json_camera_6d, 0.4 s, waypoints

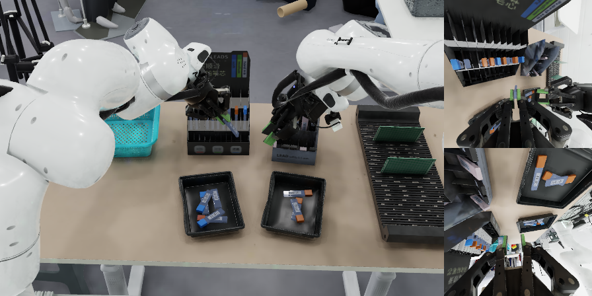R 118 -31 1257, -56 65 51, 3 63 -77, 30. L 5 -77 1290, 55 50 67, 84 -38 -40, 6. Camera 968, 0 -74 -68
{"right": {"position": [0.118, -0.031, 1.257], "rotation": [0.830, 0.415, 0.372, 0.029, 0.633, -0.773], "gripper": 0.030}, "left": {"position": [0.005, -0.077, 1.290], "rotation": [-0.056, -0.778, 0.626, 0.835, -0.380, -0.398], "gripper": 0.006}}

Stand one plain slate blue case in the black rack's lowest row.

{"right": {"position": [0.159, 0.046, 1.220], "rotation": [0.867, -0.006, 0.499, 0.382, 0.650, -0.657], "gripper": 0.030}, "left": {"position": [-0.051, -0.110, 1.310], "rotation": [-0.020, -0.865, 0.501, 0.991, -0.083, -0.104], "gripper": 0.000}}
